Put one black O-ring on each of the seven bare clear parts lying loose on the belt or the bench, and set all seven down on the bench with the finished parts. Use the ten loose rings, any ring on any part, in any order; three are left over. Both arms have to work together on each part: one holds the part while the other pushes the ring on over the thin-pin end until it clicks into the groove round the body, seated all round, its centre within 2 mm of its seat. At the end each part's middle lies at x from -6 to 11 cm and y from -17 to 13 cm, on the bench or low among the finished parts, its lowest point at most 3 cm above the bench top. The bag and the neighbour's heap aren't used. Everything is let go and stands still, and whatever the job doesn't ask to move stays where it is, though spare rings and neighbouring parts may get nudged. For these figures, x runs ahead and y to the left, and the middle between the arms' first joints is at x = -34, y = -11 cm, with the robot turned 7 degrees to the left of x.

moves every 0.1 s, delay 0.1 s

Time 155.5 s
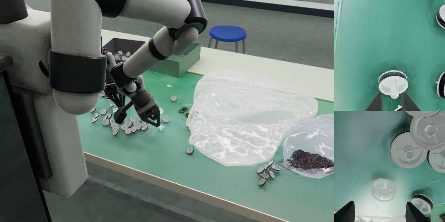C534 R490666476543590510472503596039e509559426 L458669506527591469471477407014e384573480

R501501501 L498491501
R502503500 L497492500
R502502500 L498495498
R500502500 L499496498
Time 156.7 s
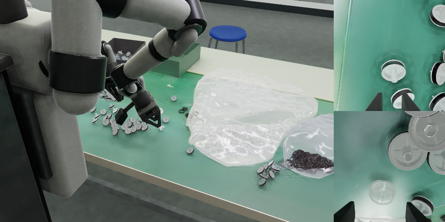C534 R491667476544589510472503596039e509560426 L457663508528591470471478407014e383569480

L499500496
L499500497
L500500497
L500500498
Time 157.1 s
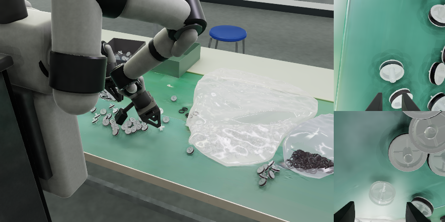C534 R491667476543590510472503596039e509560426 L457663507528591469471477407014e383569480

hold
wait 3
R499497500
R499494500
R498493499
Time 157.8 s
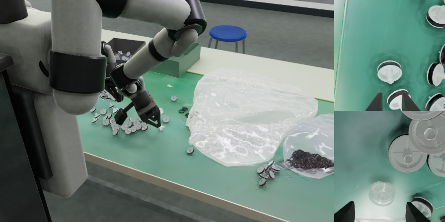C534 R490667476543590510471503596039e509560426 L457663507528591469471477407014e382569480

R498492499
R501497499
R504501499
R505503499
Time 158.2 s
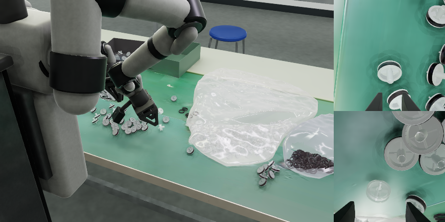C534 R489666477542590511470502595039e508559426 L457663507528591469471477407014e382569480

R505504499
R504504499
R504504500
R503502500
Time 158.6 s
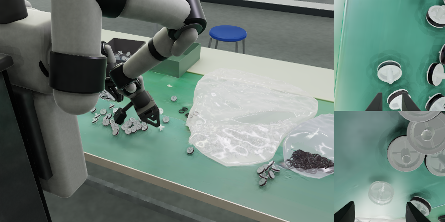C534 R491667476543590510472503596039e509560426 L457663507528591469471477407014e382569480

hold
hold
hold
R501502501 L500499501500502497500
R503505502 L499497502500503494500
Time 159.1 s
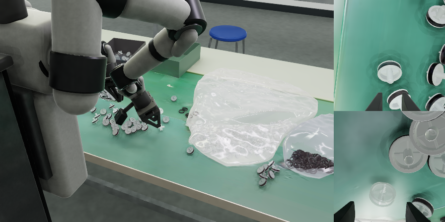C534 R491667476543590510472503596039e509560426 L457663507528591469471477407014e382569480

R506510503 L498494504501505491500
R506513504 L498492506501505490500
R504512503 L497489509501506489500
R501508503 L495488511502506489500
